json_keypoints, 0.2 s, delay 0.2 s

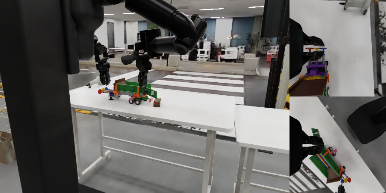R 359 -157 151, 30 19 -93, 54 77 33, 0. L 534 209 94, 18 -2 -98, -8 -100 0, 20. Camera -728 -628 412, 89 37 -27, 39 -92 0
{"right": {"points": [323.1, -180.0, 262.8, 353.5, -164.4, 147.4, 364.3, -148.9, 154.1]}, "left": {"points": [512.3, 210.9, 212.0, 532.0, 188.9, 94.0, 535.3, 228.8, 93.9]}}

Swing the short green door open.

{"right": {"points": [332.4, -188.4, 271.5, 358.3, -197.4, 154.3, 368.5, -180.4, 156.9]}, "left": {"points": [512.4, 210.9, 212.1, 532.1, 188.8, 94.1, 535.4, 228.5, 93.9]}}
